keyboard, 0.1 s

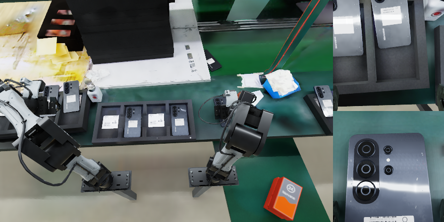R 282 864 492, -8 79 60, 99 0 13, 97. L -507 679 404, 0 89 45, 100 -2 4, 97. Camera 880, -2 87 49, 100 2 0

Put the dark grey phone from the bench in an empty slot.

-
